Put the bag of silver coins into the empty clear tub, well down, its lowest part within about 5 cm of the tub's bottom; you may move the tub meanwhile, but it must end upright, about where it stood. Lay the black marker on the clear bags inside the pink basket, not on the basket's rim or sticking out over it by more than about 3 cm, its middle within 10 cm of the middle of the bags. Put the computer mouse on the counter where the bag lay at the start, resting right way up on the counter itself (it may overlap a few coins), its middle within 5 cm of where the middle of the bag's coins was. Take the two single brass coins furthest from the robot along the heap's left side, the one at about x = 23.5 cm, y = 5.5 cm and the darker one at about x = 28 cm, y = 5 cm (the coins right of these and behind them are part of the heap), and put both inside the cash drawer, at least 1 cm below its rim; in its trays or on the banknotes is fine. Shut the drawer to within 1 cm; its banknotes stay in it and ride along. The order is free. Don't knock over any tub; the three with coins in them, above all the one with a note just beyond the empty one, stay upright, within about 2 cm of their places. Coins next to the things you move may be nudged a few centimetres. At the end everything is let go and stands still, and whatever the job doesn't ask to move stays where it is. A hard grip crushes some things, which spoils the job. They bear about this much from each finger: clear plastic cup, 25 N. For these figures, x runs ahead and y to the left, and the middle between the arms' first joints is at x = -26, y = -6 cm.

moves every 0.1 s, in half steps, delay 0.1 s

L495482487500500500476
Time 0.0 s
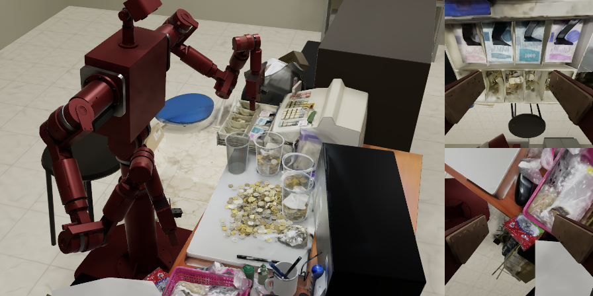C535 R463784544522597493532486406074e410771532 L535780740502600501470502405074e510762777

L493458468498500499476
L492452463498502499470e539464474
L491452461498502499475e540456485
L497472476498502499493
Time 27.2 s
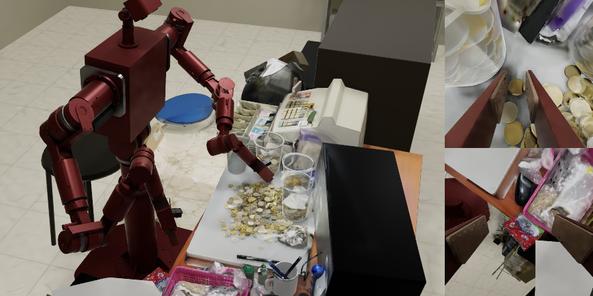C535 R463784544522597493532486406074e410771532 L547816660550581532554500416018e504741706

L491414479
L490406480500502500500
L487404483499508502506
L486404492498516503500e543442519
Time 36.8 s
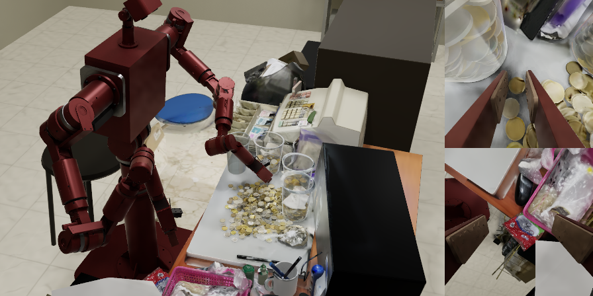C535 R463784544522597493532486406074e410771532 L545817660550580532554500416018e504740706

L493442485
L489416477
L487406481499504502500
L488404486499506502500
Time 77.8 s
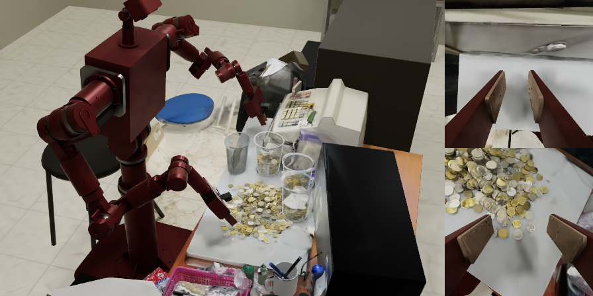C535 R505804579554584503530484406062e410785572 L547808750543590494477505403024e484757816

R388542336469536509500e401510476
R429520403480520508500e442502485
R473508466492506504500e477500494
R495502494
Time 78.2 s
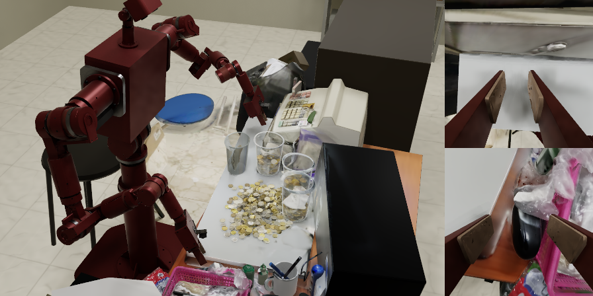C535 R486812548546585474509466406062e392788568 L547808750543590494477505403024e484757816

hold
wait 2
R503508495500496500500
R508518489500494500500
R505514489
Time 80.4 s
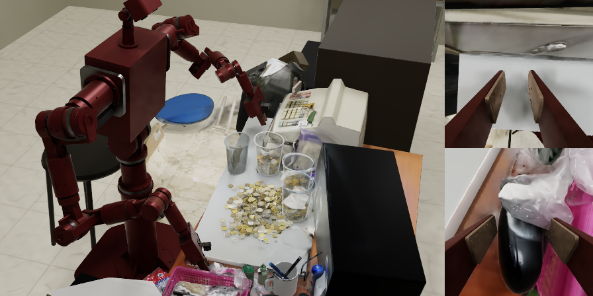C535 R490821543548585476512466407054e390788565 L547808750543590494477505403024e484757816

R491468516500500500492
R481436533
R512436535500494500484
R546440533501488498484
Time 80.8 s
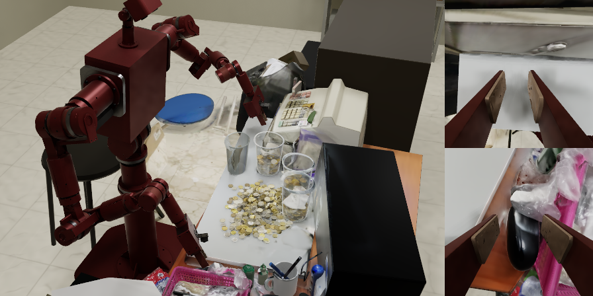C535 R489813548547585476513466407043e392788566 L547808750543590494477505403024e484757816

R558444532500488500484
R500500500500500500484
R500500500500500500484
R513490509499496502487
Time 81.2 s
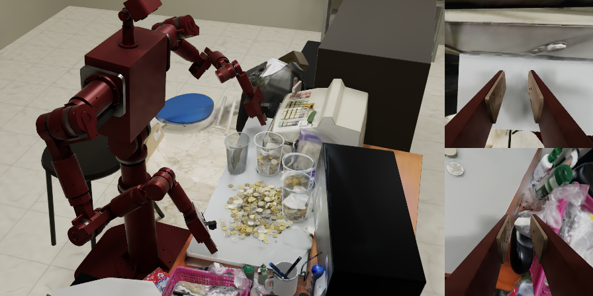C535 R494806551549585478518466408017e402787566 L547808750543590494477505403024e484757816

R509492504500498500490
R500500500500500500493
hold
hold
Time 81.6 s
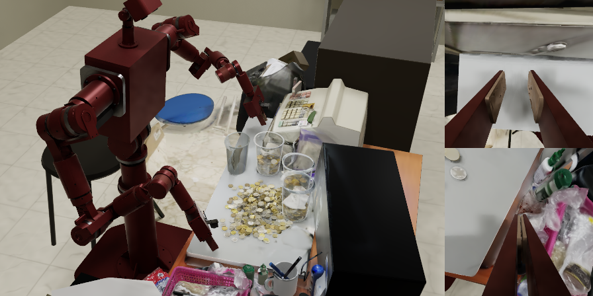C535 R496804552549585479519466408000e404786566 L547808750543590494477505403024e484757816

hold
R500500500500500500540
R500500500500500500540
R498500499500500500540
R500500500500500500524
R500500500500500500506
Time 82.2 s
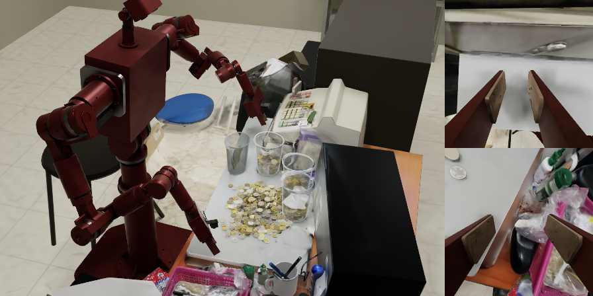C535 R496805552549585479519466408061e404786566 L547808750543590494477505403024e484757816

hold
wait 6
R493508495502504501500
R484516491504508501500
R483518490504510501500
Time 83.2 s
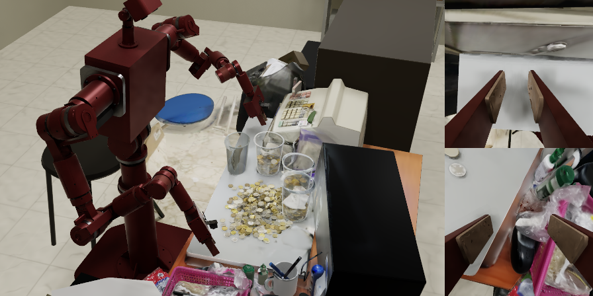C535 R495806552548585479518467407064e403787566 L547808750543590494477505403024e484757816

R484516491504510501500
R487514493503508500500
R487512493503506500500
R491508496
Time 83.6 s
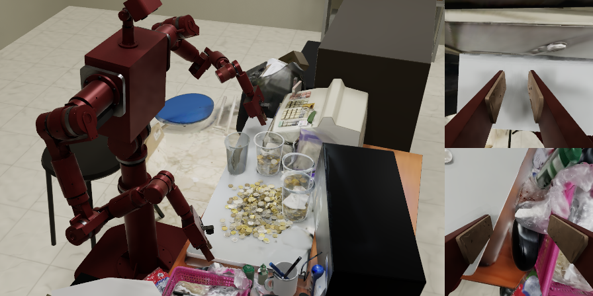C535 R492809550547586478512470405064e399787567 L547808750543590494477505403024e484757816

R496510495
R497512493
R496510495500502500500
R496510495
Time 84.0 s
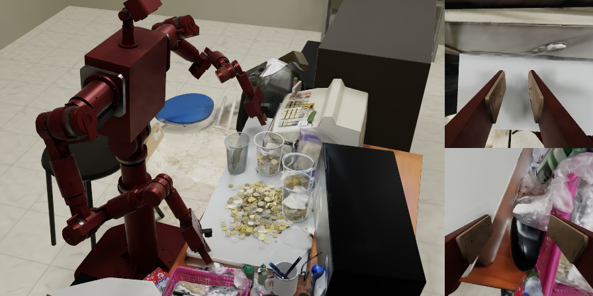C535 R491811549547586478510470405064e397788567 L547808750543590494477505403024e484757816

R497510493
R499508494502502501500
R498506496
R498506496
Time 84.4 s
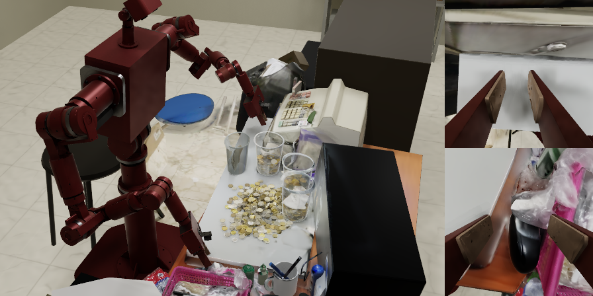C535 R490813548546586478510470405064e396788567 L547808750543590494477505403024e484757816

R497506498
R498506499
R500506497
R498504496
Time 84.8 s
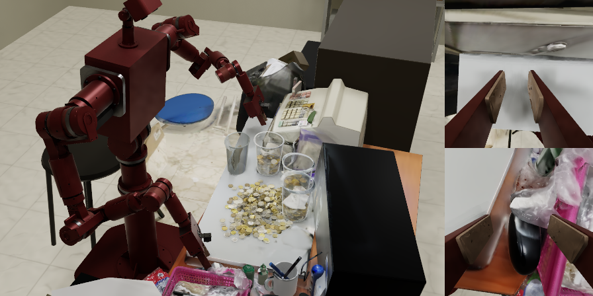C535 R490814547546586478509471405064e395788567 L547808750543590494477505403024e484757816

R498504496
R500504497
R500504497
R498504499500502500500
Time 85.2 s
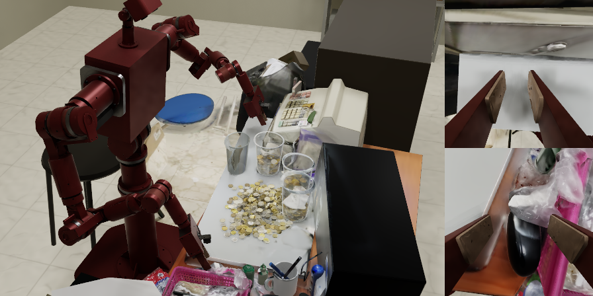C535 R490815546546586478509471405064e394788566 L547808750543590494477505403024e484757816

R498504499
R500504497
R500504497
R500504497
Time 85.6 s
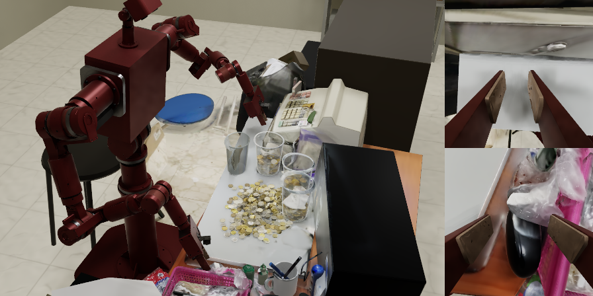C535 R489816546546586478509471405064e394788566 L547808750543590494477505403024e484757816

R498504499
hold
hold
hold
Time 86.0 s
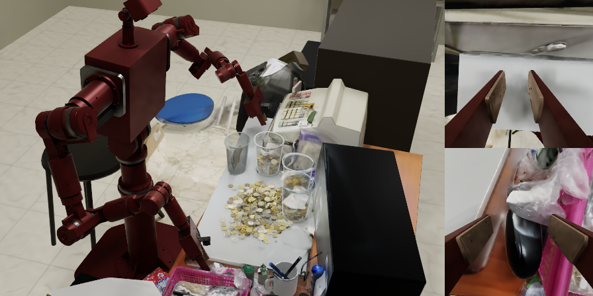C535 R489817546546586478508471405064e393788567 L547808750543590494477505403024e484757816

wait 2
R500502497
R500502497
R500504497
R500504497
R500504497
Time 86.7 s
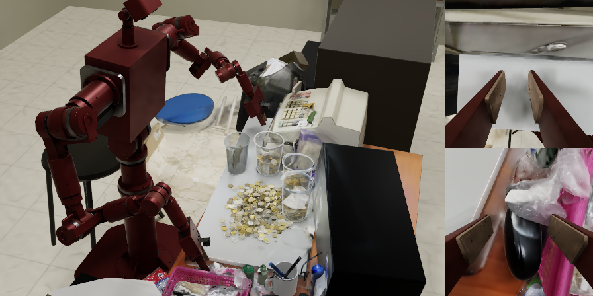C535 R489817545546586478508471405064e393788566 L547808750543590494477505403024e484757816

R500504497
R500504497
R500504497
R500504497
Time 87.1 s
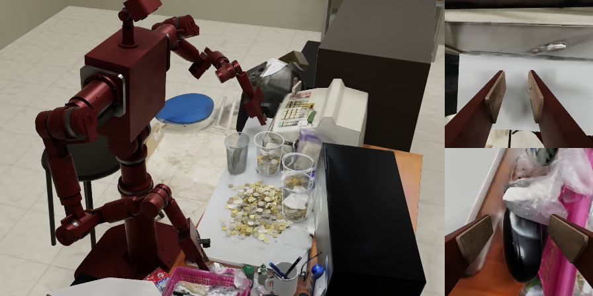C535 R489818545546586478508471405064e392788566 L547808750543590494477505403024e484757816

R500504497
R500504497
R500504497
R500504500
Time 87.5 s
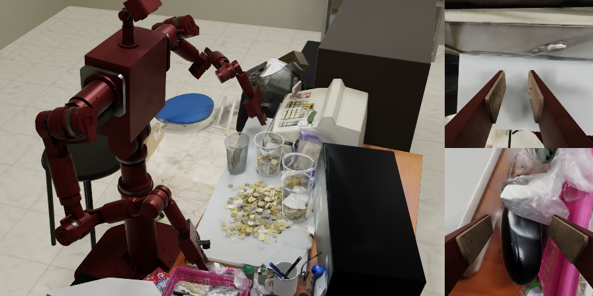C535 R489819544546586478508471405064e392788566 L547808750543590494477505403024e484757816

R500504500
R500504497
R501504498
R500506500
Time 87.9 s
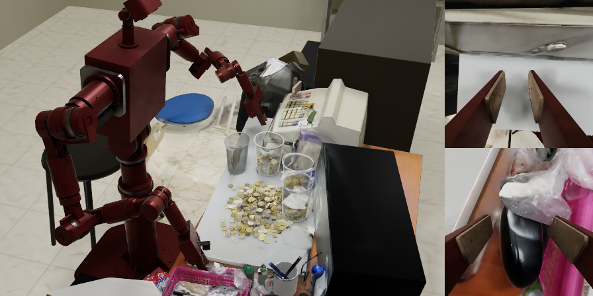C535 R489820544546586478508471405064e392788566 L547808750543590494477505403024e484757816

R498506499
R500504497
R501504498
R501504498
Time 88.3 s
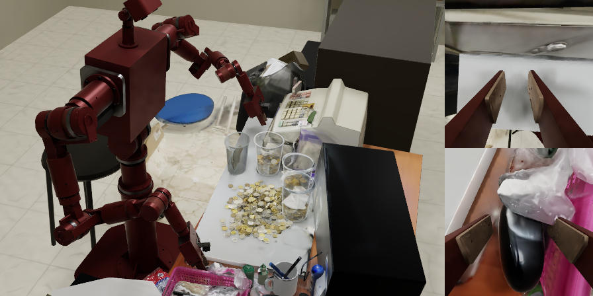C535 R489821543546586478508471405064e391788566 L547808750543590494477505403024e484757816

hold
R500504500
R500504500
R500504500
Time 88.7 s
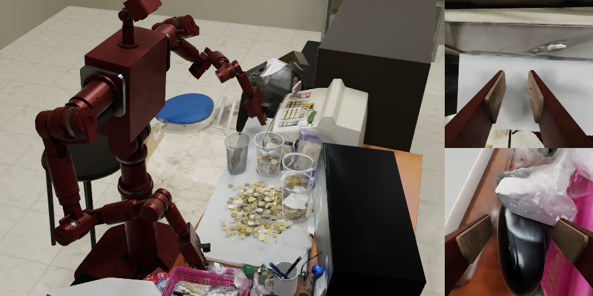C535 R489821543546586478508471405064e391788566 L547808750543590494477505403024e484757816

R498506499
R500504497
R501504498
R500500500
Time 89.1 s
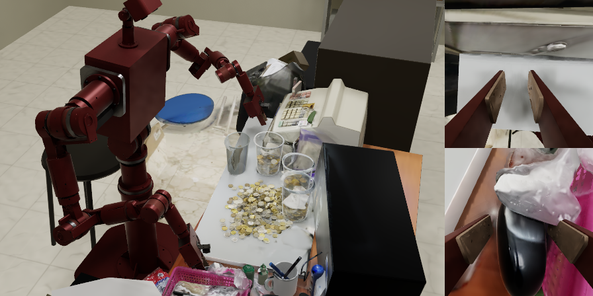C535 R489822543546586478508471405064e390788566 L547808750543590494477505403024e484757816

R500500500
hold
R500498500
R497498500
hold
R500500500500500500492
R500500500500500500492
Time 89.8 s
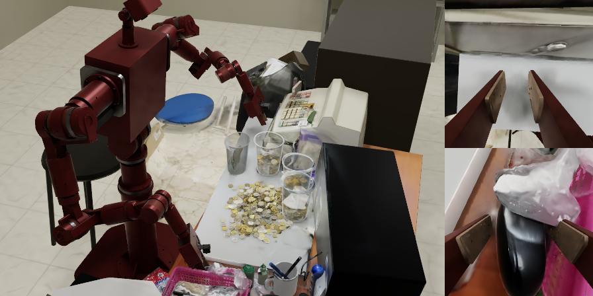C535 R489822543546586478508471405061e390788566 L547808750543590494477505403024e484757816

R500500500500500500484
R500500500500500500484
R500500500500500500484
R500500500500500500492
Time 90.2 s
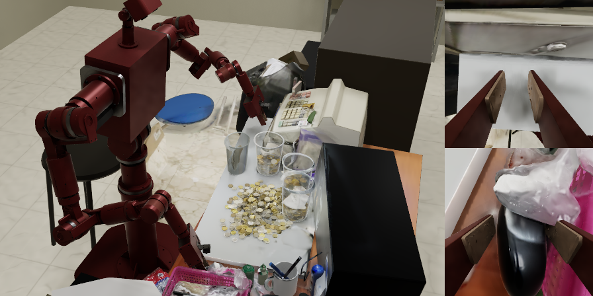C535 R489822543546586478508471405058e390788566 L547808750543590494477505403024e484757816

R500500500500500500492
R500498500500500500492
hold
hold
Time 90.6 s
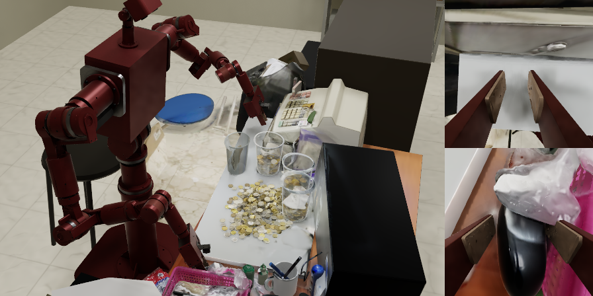C535 R489822543546586478508471405058e391788566 L547808750543590494477505403024e484757816

hold
R498490506
R496480512
R506450529500498500490
R516422546500494500490
R543420546500490500490
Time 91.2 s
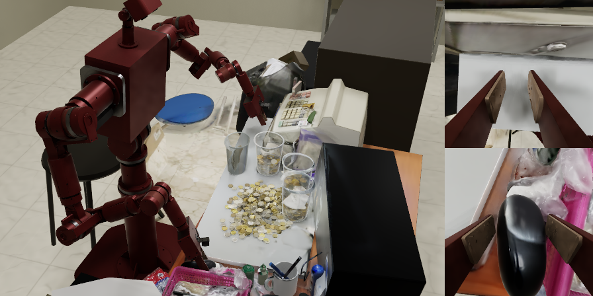C535 R489815547545587478509471405058e395787567 L547808750543590494477505403024e484757816

R568426539501486498490
R575428536501484498490
R575428536498486499490
R544458521498492499490
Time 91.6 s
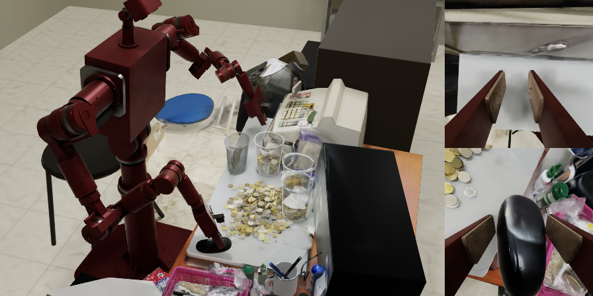C535 R503798556548586483519471406058e413784567 L547808750543590494477505403024e484757816

R511488505
hold
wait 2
R506500502e504498501
R520504502502496501490e512496501
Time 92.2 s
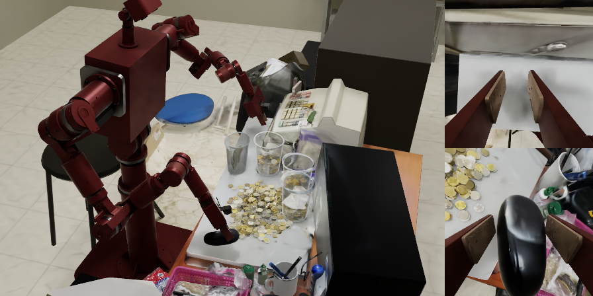C535 R506795558549586484521471407058e420782567 L547808750543590494477505403024e484757816

R538510505502492501490e521492505
R557510509501490498490e530488507
R571514511503486500490e538482505
R580516515503482500490e546478508
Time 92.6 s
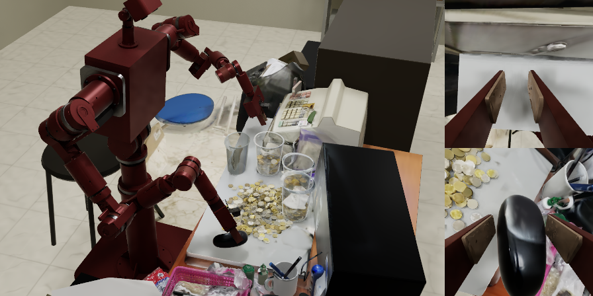C535 R516798559548587488527472408058e425779568 L547808750543590494477505403024e484757816

R588520521503482500490e549474511
R591522528503480500490e552468510
R590522532500480500490e553466511
R585524536500480500490e552464513
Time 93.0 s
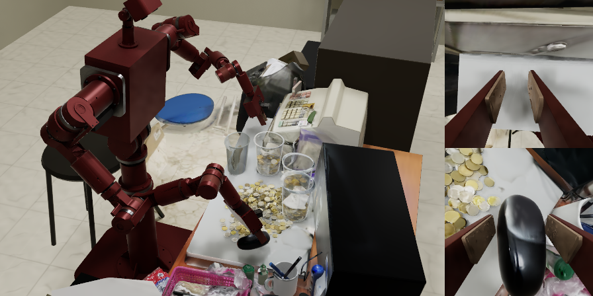C535 R534803564550587497541473413058e435773570 L547808750543590494477505403024e484757816

R580524540500480500490e550462513
R572522540500480500490e545462513
R562520540498480499490e541464512
R554520538498484499490e535468513
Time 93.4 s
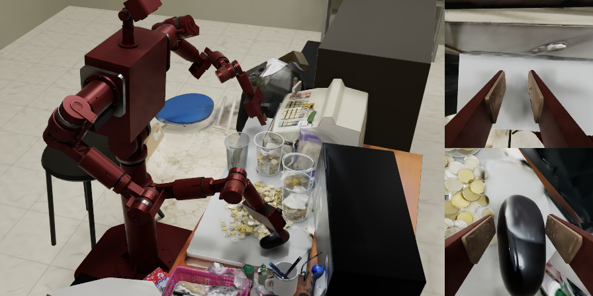C535 R551808572550587504554473420057e446765573 L547808750543590494477505403024e484757816

R542518535498486499490e529470511
R531514529498488499490e523476509
R522510521500492500490e517480507
R513504512e509488504
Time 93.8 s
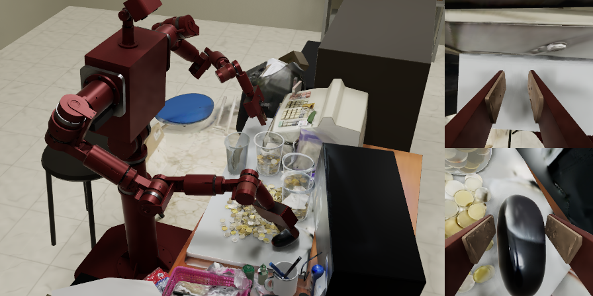C535 R559812579550586508562471427057e452760575 L547808750543590494477505403024e484757816

R504500505e503496502
hold
hold
hold
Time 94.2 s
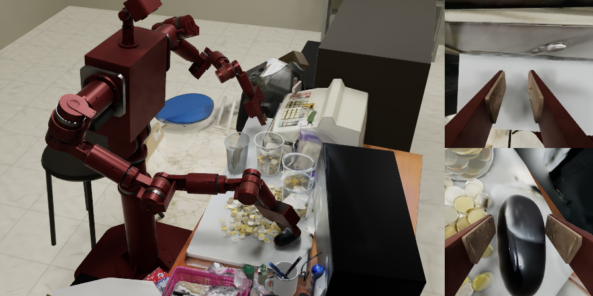C535 R560812580550586508562471427057e453758575 L547808750543590494477505403024e484757816

hold
R502510501
R500520500
R500516500
R500512500
R500506500498500499514
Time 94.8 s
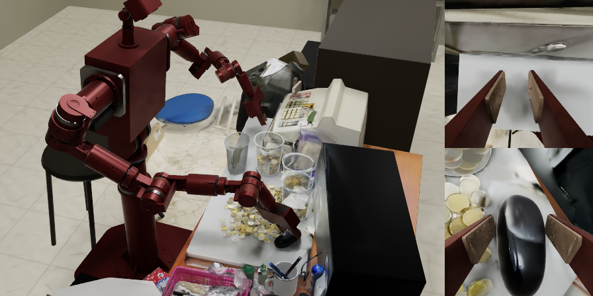C535 R561814580550586508562471427057e453758576 L547808750543590494477505403024e484757816

R500500500498500499509
hold
hold
hold
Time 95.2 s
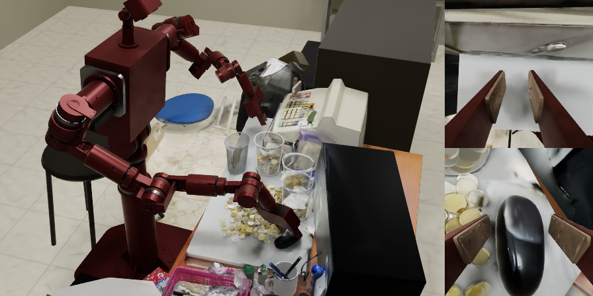C535 R561814580551586508562470427066e452759576 L547808750543590494477505403024e484757816

hold
R479468495
R460434491
R453426483
R450430477
R449434476
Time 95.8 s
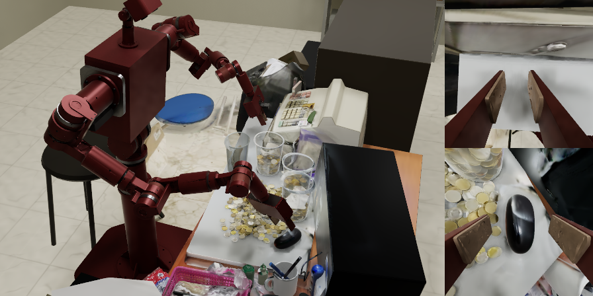C535 R553801578551586508563470428066e449763575 L547808750543590494477505403024e484757816

R450432477
R472462487
R495492497e501500508
Re500500510
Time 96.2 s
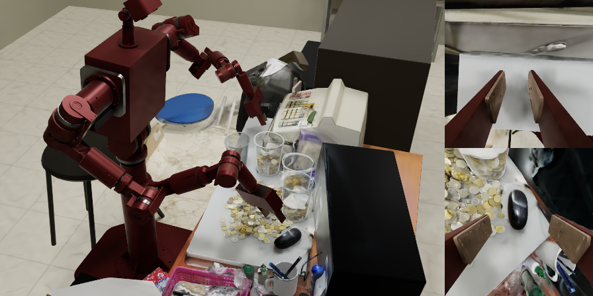C535 R545791574551586508562470428066e447765572 L547808750543590494477505403024e484757816

hold
hold
hold
hold
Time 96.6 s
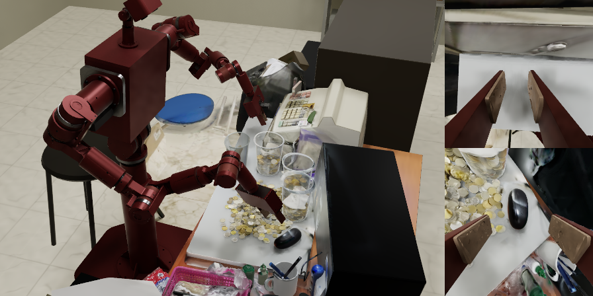C535 R545791574551586508562470428066e446765573 L547808750543590494477505403024e484757816

hold
hold
hold
hold
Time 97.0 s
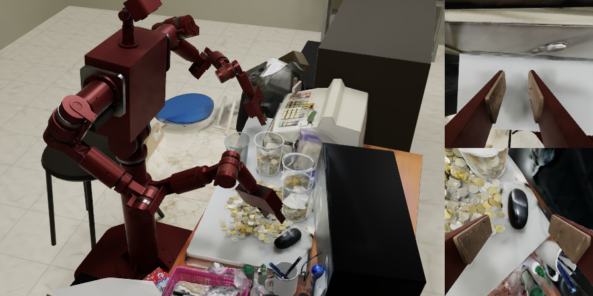C535 R545791574551586508562470428066e446765573 L547808750543590494477505403024e484757816

hold
hold
hold
hold
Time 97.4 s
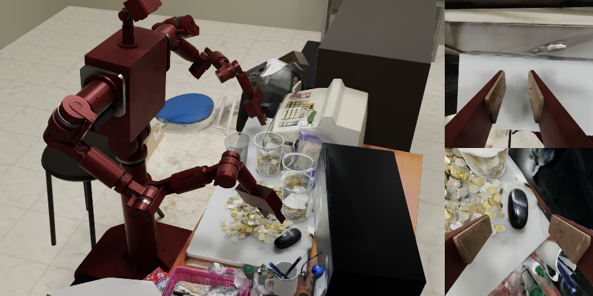C535 R545791574551586508562470428066e446765573 L547808750543590494477505403024e484757816

hold
hold
hold
hold
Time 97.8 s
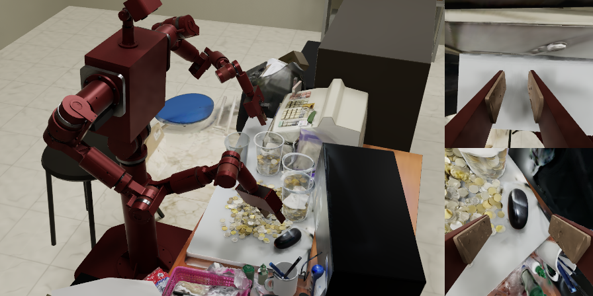C535 R545791574551586508562470428066e446765573 L547808750543590494477505403024e484757816

done
